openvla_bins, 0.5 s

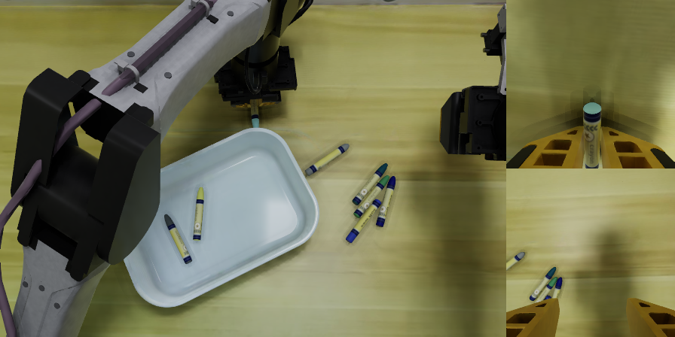R 245 -46 512, 3 -7 100, 100 3 -3, 45. L 1 -100 683, -1 32 95, 100 -7 3, 9. Camera 647, -2 -26 -96

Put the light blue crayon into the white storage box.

128 128 128 128 128 128 124 101 134 70 131 140 164 0
